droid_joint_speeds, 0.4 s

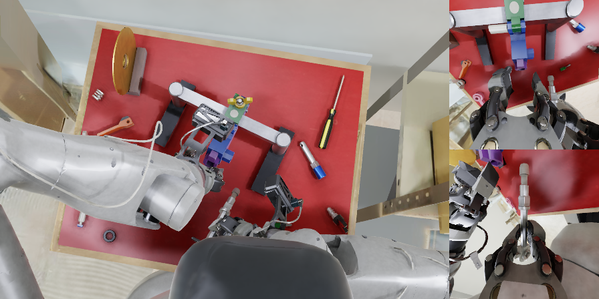R joints -30 -47 4 -139 102 37 -51, 214 47 167, 19 62 -76, -56 -57 -61, 13. L joints -36 -66 49 -128 -62 38 3, 328 78 146, 33 -19 -93, -39 -92 5, 38. Camera 179 26 1255, 16 2 -99, 13 -99 0

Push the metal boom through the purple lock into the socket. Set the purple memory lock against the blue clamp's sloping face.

[0.04, 0.00, -0.03, 0.00, 0.01, -0.02, 0.01, 1.00, -0.22, 0.13, 0.50, 0.02, 0.91, -0.74, -0.09, 0.68]
